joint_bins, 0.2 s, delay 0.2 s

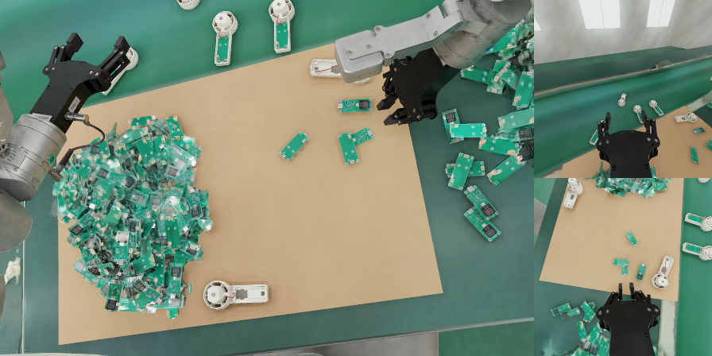R joints 61 42 -90 -63 21 -15 65, 413 -162 57, -19 53 -83, 92 39 4, 17. L joints 21 13 1 -119 -13 23 -2, 458 210 199, 95 -16 -29, -15 -99 3, 71. Camera 147 -198 701, 24 29 -93, 8 -96 -28

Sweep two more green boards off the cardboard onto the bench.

118 122 132 99 135 178 91 63 128 128 128 128 128 128 128 255
